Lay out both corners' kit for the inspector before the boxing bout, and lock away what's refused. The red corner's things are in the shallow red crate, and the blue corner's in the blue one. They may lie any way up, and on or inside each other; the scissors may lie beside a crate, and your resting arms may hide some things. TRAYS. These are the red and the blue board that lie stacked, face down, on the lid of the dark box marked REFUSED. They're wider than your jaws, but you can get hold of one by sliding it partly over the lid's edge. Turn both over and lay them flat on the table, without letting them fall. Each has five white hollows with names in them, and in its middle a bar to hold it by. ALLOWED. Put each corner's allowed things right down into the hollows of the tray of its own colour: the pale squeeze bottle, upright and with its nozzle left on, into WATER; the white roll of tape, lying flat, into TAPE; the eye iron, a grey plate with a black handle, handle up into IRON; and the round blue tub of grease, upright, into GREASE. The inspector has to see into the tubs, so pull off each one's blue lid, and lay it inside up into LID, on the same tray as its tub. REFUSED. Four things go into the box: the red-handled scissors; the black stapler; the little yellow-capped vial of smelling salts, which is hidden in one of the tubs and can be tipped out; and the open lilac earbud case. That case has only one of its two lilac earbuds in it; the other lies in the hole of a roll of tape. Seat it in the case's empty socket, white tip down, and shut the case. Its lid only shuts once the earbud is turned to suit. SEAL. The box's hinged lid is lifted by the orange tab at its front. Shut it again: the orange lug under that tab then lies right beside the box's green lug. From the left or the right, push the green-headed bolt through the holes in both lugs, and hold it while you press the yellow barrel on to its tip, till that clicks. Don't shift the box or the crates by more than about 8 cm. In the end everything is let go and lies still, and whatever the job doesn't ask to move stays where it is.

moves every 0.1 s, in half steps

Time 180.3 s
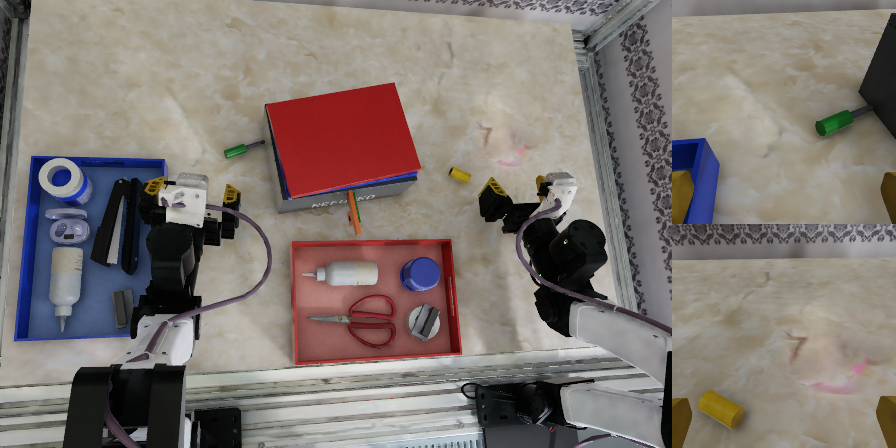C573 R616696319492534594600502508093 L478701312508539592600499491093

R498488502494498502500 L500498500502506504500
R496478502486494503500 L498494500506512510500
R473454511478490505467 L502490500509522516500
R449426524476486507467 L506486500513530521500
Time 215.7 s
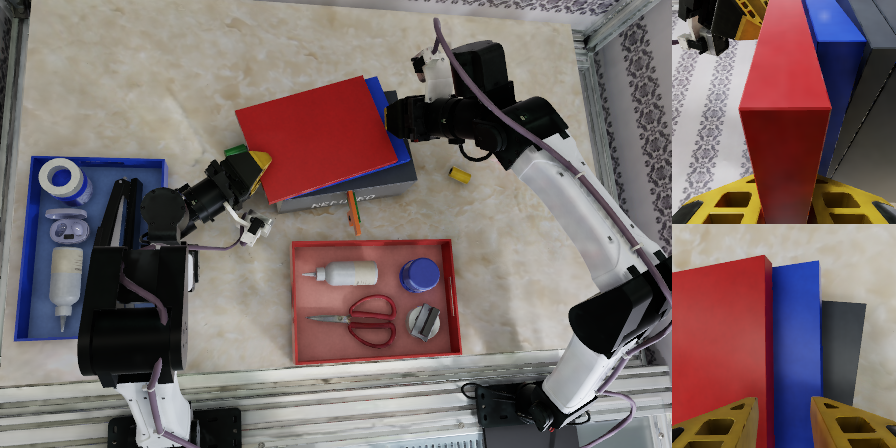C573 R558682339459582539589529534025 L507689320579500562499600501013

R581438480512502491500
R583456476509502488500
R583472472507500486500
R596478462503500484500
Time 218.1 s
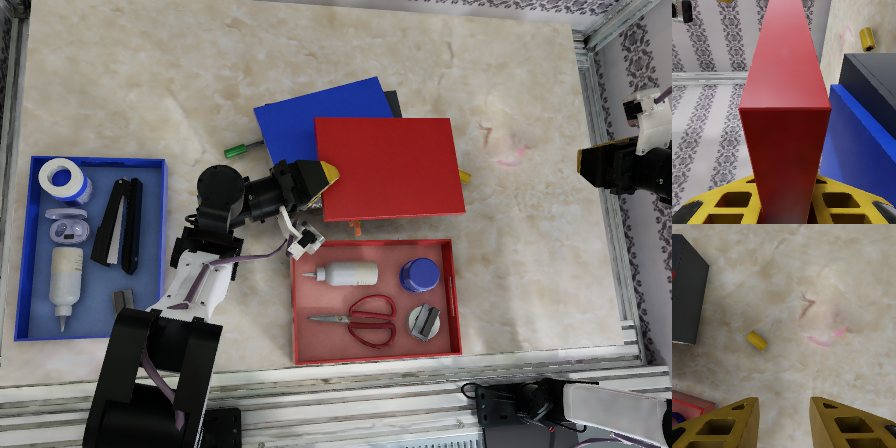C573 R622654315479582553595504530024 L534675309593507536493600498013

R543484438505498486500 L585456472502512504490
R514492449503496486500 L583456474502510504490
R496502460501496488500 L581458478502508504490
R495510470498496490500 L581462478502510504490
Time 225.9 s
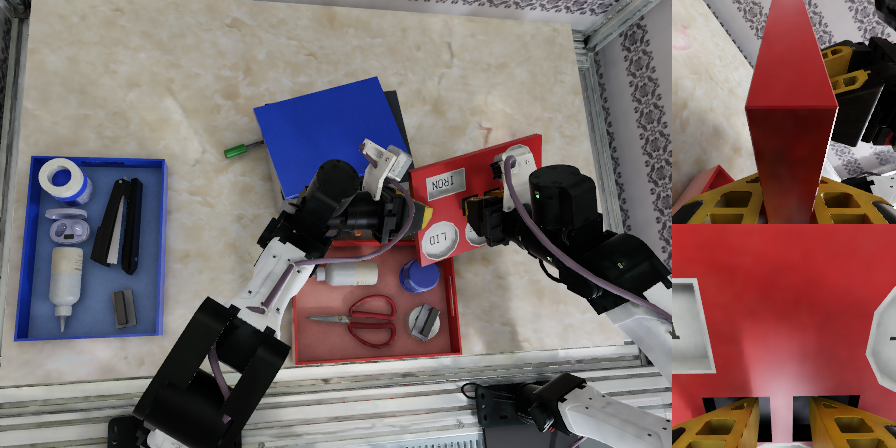C573 R588676303486582555595496531024 L568675298599514508516418445013

hold
R500500498500500500476
R500500498500500500476
R500500498500500500491
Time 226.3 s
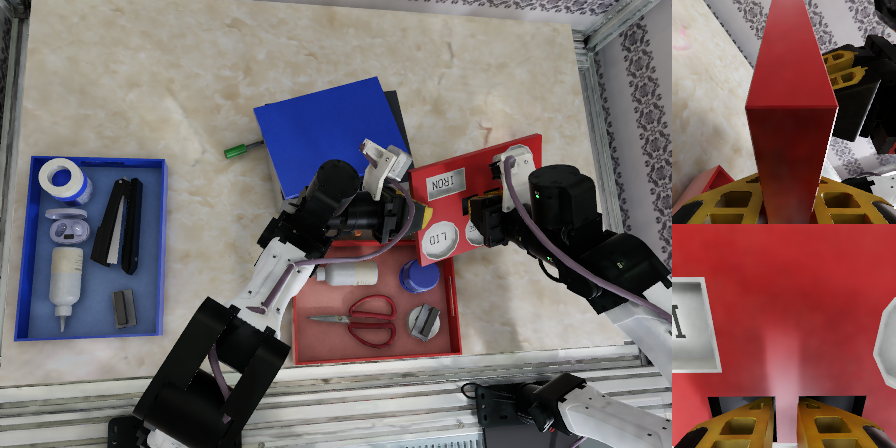C573 R588676302484582555595497532009 L568675298599514508516418445013

R502500498500500500491
R502500498500500500491
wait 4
L500500498500500500522
L500500498502500500522
L500500498500500500518
R500492502
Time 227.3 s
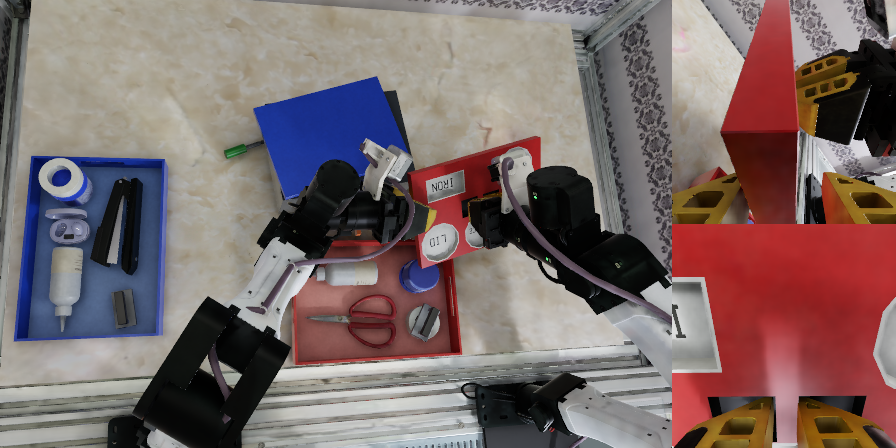C573 R588678302485583554595497532010 L568675298599513508516419444034

R500490504
R500490504
R498490502
R498492502
R496490502 L486502499
R498492502 L472500499
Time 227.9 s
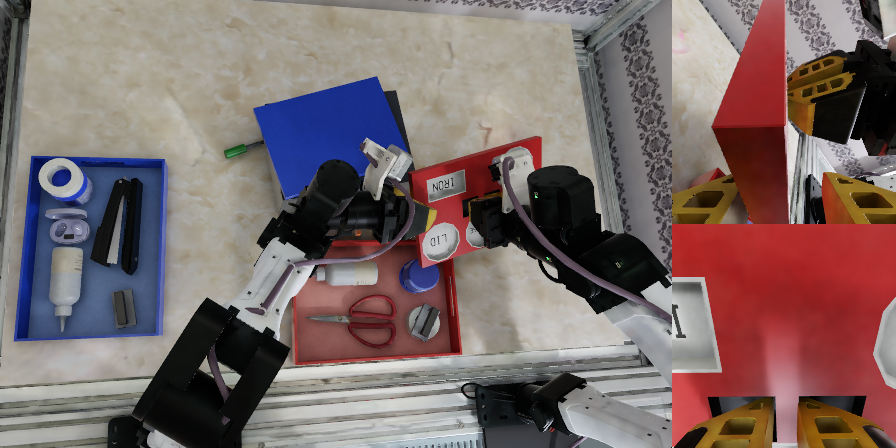C573 R588678302485583554595496532010 L567674298599513509515419444034

R498492502 L450500494
R498492502 L434506489
R516492503496504498491 L441518481494504504500
R532492503490506498491 L457522478492506506500
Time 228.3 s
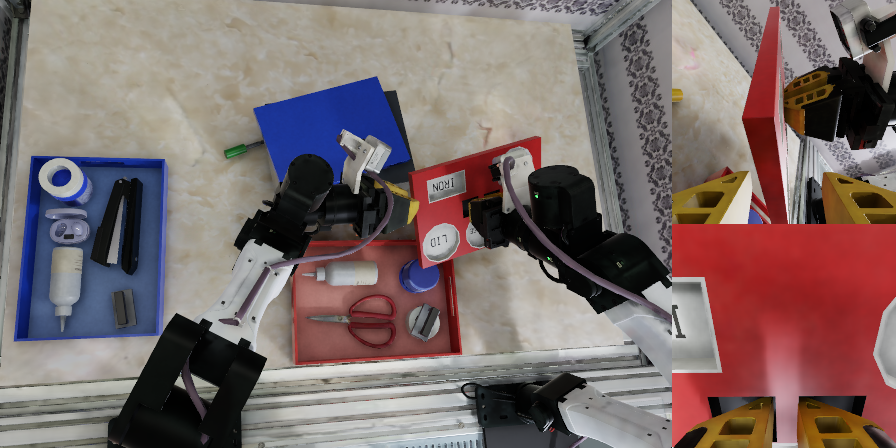C573 R589677302485583553595497531010 L559669300599510512516421441034

R560502503482510497491 L479524475488504509500
R576518499474510495491 L489526475483500513500
R582536492468510495491 L493528478479496515500
R551534488474504495491 L493534484479496515500
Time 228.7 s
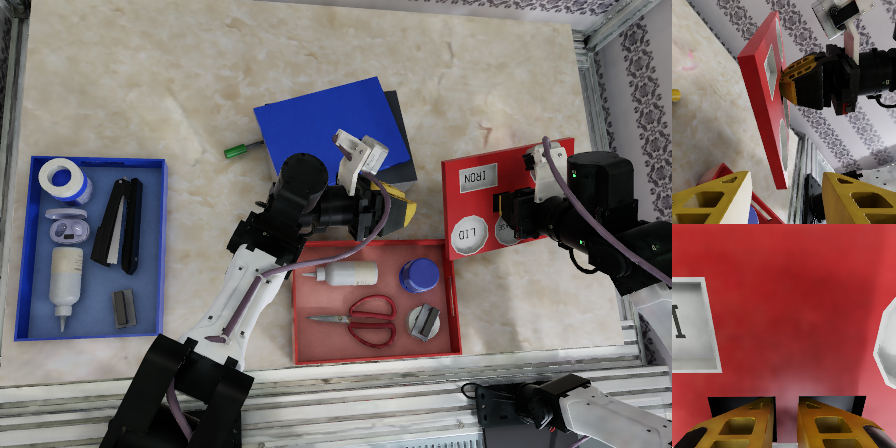C573 R601676304491587549597497523010 L557666298599511512516422440034

R545542486474500497491 L486536495477490519527
R551546488474500499491 L480534503475482525527
R564554491472502499491 L474526509475476527514
R552548492476502497491 L477518511479480523500
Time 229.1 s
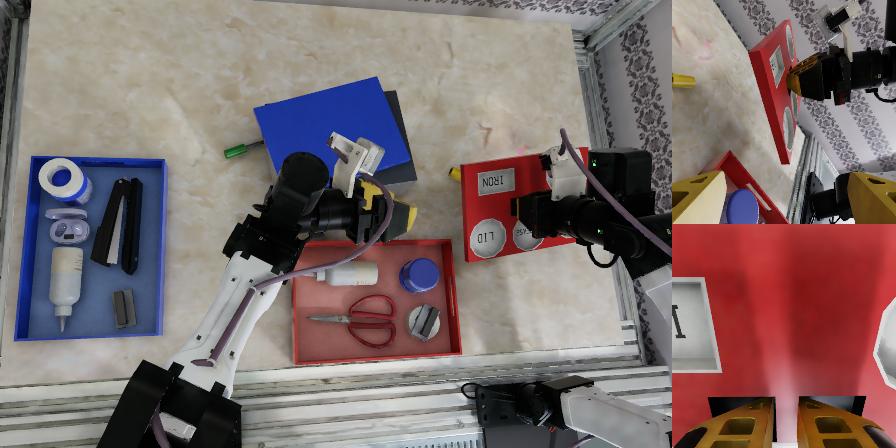C573 R613681303495592539598497518010 L555666297597519517526420446060

R545552488476500499491 L473518517481480523500
R549556486474500499491 L467528521477478525500
R561568485472502501491 L459530522475474529500
R549560484474502499491 L465528516479478523500
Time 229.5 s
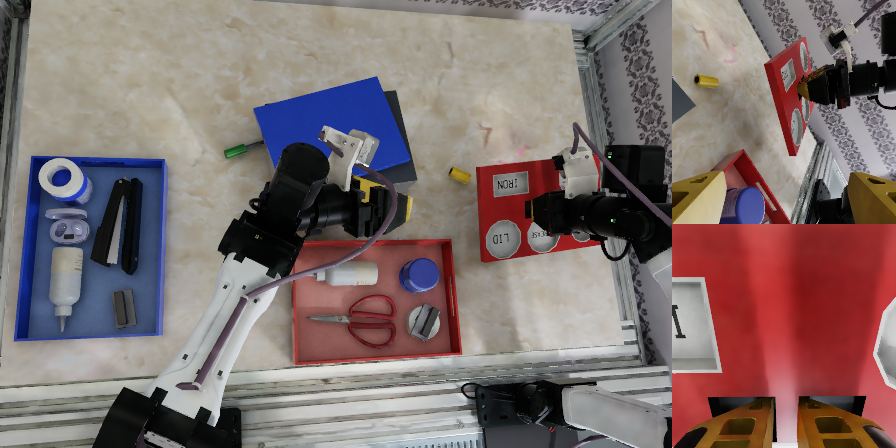C573 R622687303498595532599497515010 L551664300593528525537420453060

R543564480474502501491 L459526518479478525500
R543572478472502501491 L453530520479478525500
R553584476468504501491 L445530526477476529500
R543572476470504501491 L455530516479480523500
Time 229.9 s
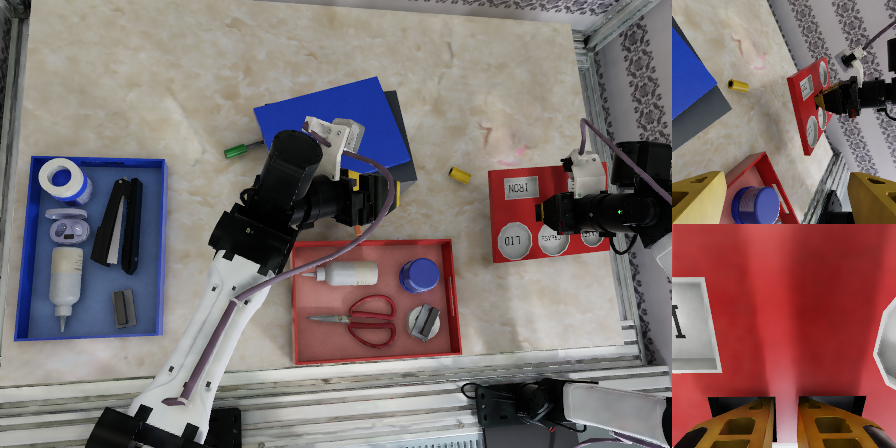C573 R631693303500597524599497512010 L545664304587537533548421461060

R537576476470504501491 L451532516479480525500
R537580476468504501491 L445536518477478527500
R543588476464508500491 L437534523477476527500
R539586478464510498491 L425536531475472531500
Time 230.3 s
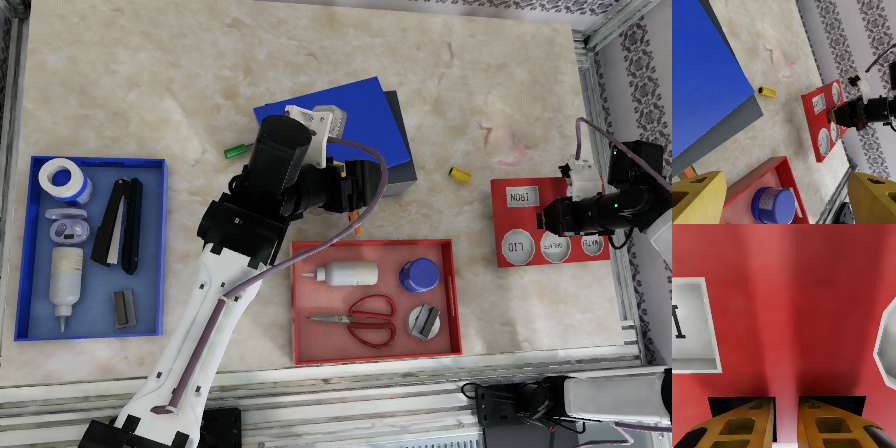C573 R637704301500599511600499508010 L538664309580546539558424470060

R525574483468508497491 L416546532472470535500
R512548491478504497491 L433550523473476529500
R508544492486504497491 L431564523471474531500
R506548492490504498491 L427580525464472534500
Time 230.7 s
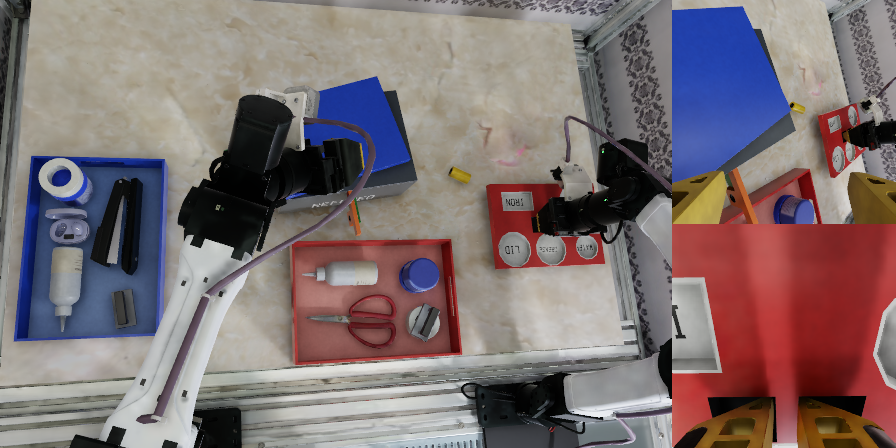C573 R639710301500600504600500507010 L529662314569555547569430481060

R506544490490502498491 L439578521467476531500
R505542484488502497491 L433582525466472533500
R503536476486504497491 L431588523464470534500
R503538472486504499491 L431590529462466538500
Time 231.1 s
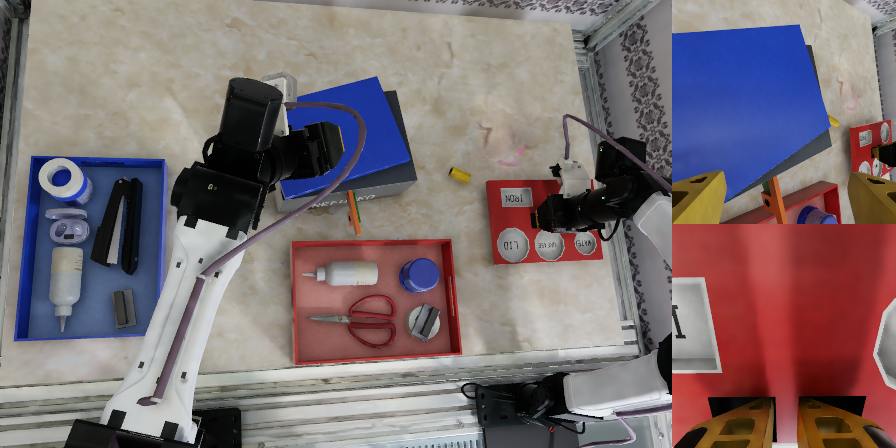C573 R639711304501600507600499507010 L520665320556566551578438495060

R501542470484504499491 L433592529460462540500
R501548468484502499491 L443596519460460540500
R501550468484504499491 L452598510460460538500
R499546468484504499491 L460590498463468530500
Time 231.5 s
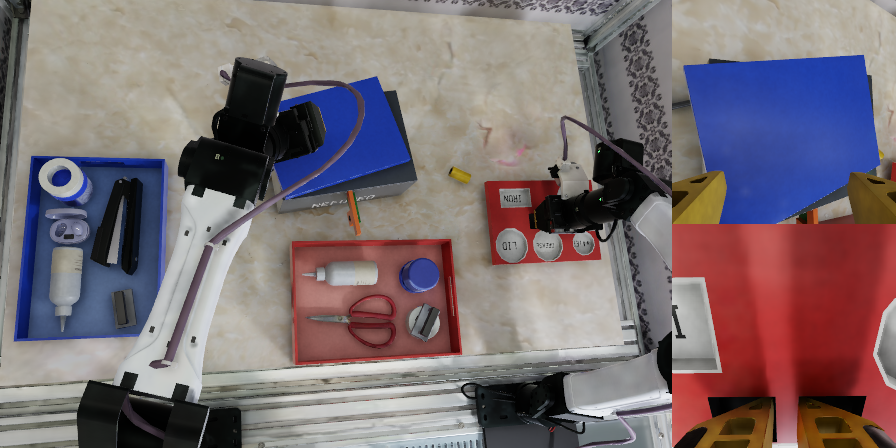C573 R639712304501600507600499507010 L513670325538576553585449511060

R499542468484502499491 L476586491465472526500
R501538468484504499491 L485580487469474525500
R499536468482504499491 L489574487471478521500
R500536466482504499491 L489574485473484517500
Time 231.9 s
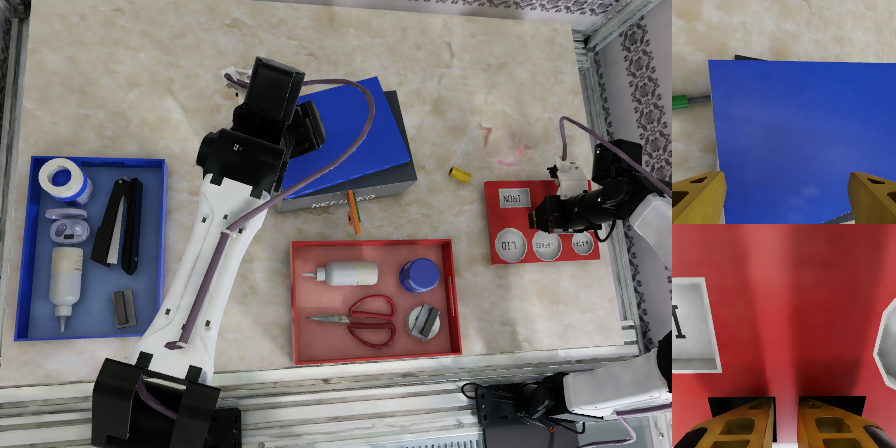C573 R639713304501600507600499507010 L513675326527582551588457523060

R500536466482504499491 L487572485475488513500
R499530470486504499491 L487572485477490511500
R501516480490502500491 L489576483479492511500
R500506492 L491580484480492509500
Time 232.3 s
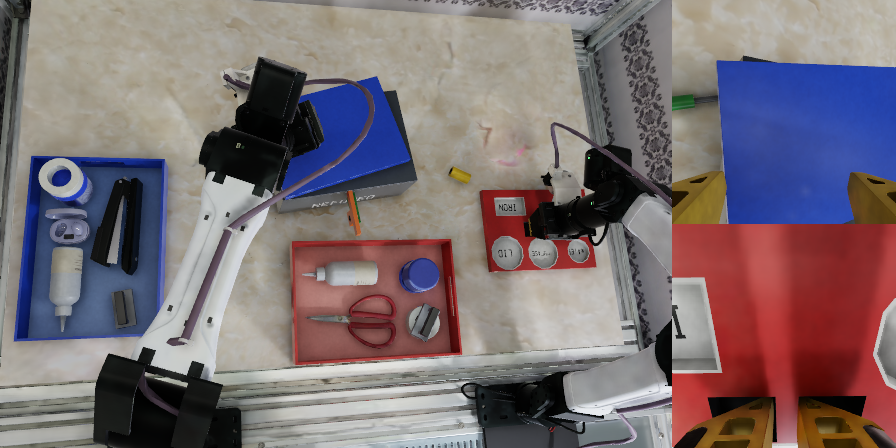C573 R640717301501600501600499506010 L512676327524583551588459526060

L491580484478494509500
L493574486480494509500
L495568488482494507500
L495568488482494507500
L495568488482494507500
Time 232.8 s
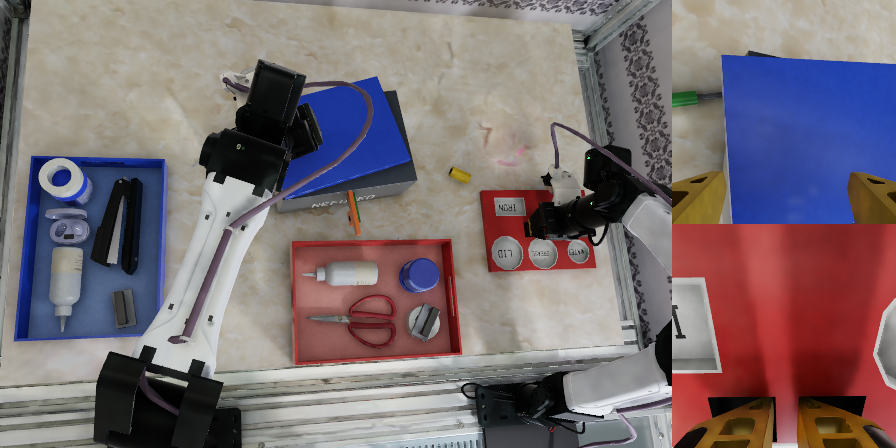C573 R640717300501600501600499506010 L511678326523583550588460527060

L495568488482494507500
L495560488484496507500
L496538490488496505500
L498512494
